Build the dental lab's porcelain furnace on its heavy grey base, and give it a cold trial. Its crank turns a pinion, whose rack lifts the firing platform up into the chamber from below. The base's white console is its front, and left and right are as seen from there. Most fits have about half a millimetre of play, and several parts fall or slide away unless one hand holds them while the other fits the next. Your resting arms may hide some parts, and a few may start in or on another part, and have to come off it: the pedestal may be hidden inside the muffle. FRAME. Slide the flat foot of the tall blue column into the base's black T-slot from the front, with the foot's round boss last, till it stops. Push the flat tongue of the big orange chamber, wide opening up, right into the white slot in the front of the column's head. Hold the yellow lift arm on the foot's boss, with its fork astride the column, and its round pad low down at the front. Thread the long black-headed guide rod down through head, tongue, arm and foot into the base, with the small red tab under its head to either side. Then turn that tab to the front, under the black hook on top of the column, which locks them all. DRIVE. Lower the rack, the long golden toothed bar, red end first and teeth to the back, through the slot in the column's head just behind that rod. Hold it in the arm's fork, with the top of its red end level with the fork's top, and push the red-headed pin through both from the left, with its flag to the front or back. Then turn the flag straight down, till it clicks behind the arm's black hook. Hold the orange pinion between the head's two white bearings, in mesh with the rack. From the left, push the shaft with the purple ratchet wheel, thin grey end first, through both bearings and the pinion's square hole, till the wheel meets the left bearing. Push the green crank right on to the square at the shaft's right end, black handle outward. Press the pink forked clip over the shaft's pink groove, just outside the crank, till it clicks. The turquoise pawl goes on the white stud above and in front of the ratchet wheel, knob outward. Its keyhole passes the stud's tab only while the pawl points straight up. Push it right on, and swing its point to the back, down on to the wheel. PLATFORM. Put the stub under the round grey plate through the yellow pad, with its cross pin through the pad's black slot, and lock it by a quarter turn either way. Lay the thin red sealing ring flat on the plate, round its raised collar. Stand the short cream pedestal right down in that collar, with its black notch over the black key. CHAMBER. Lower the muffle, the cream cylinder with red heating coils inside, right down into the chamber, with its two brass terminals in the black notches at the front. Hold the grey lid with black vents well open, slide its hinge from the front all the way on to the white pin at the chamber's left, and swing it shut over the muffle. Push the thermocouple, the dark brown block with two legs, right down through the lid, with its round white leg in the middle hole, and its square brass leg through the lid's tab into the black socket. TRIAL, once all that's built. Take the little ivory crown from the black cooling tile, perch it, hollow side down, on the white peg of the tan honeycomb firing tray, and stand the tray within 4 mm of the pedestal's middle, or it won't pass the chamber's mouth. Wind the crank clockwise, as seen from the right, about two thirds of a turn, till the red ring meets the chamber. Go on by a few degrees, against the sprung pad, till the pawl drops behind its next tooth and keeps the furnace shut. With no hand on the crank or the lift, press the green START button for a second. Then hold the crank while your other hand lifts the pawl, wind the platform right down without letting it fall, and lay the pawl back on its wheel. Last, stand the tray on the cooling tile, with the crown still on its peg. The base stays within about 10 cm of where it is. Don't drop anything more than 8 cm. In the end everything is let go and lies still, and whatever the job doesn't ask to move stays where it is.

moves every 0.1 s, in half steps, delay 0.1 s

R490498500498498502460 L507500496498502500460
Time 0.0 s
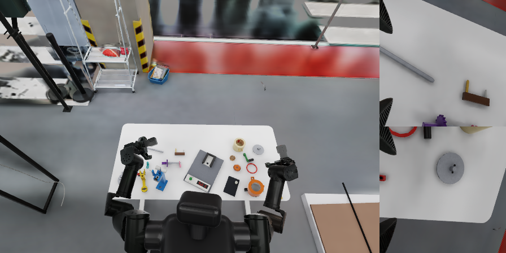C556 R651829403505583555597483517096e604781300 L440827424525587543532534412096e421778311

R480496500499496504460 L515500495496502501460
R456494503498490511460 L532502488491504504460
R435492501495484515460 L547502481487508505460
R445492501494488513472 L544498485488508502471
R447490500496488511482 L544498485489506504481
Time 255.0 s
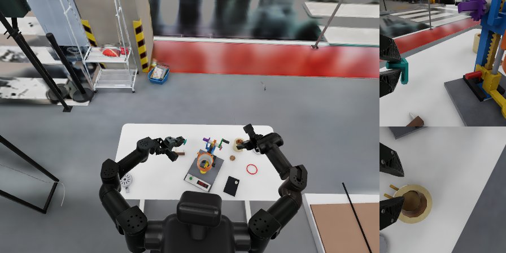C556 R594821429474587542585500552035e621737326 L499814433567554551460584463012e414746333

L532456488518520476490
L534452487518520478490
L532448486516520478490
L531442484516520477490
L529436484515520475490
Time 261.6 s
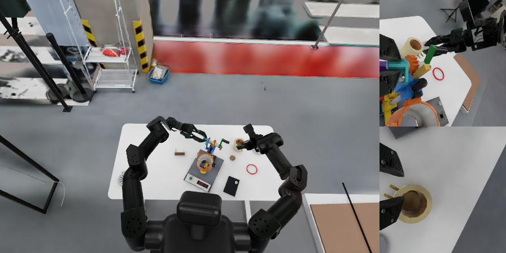C556 R594821429474587542585500552035e621737326 L533785418580559490459542419012e446737349

L503498505
hold
hold
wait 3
L498500502500498500518
L500500502500500500518
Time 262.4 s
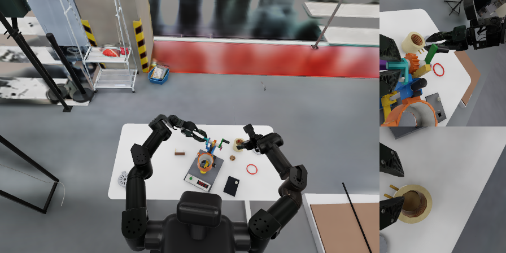C556 R594821429474587542585500552035e621737326 L534785418579560487458538418012e451736350

L500500500500500500515
L500502498500500500507
L499502496
L499504496
L500504498
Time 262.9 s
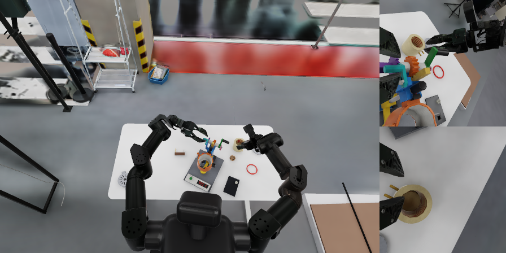C556 R594821429474587542585500552035e621737326 L534784419580559488459539417027e451736350

L500504498
L499504496
L500504498
L500504498
L500504498
L500504498
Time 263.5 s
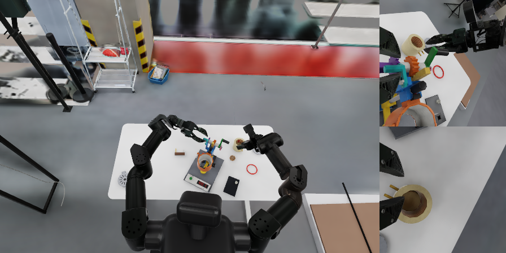C556 R594821429474587542585500552035e621737326 L534784419580559488459539418027e451736350

L500504498
R496516509 L500504498
R491532518 L500504498
R492528510 L500504498
R491528504 L500504498
R494526509 L500504498
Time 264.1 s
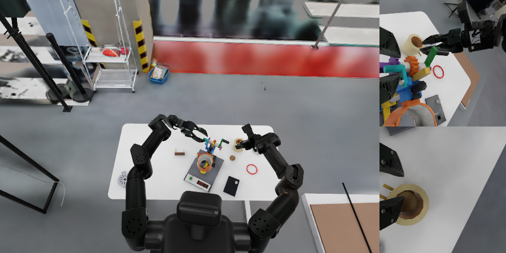C556 R593824432473586543585500552035e618738328 L534784419580559488459539418027e451736350

R489530508 L500504498
R491526506 L500504498
R495520505 L500504498
R496518503 L500504498
R495518503 L500504498
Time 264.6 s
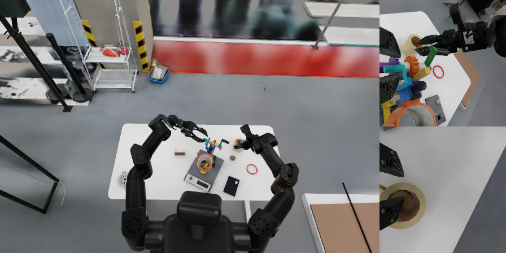C556 R592829434474586543585500552035e614740331 L534784419580559488459539418027e451736350

R495520503 L500504498
R495518503 L500504498
R496512501 L500504498
R498508498 L500504498
R500506498 L500504498
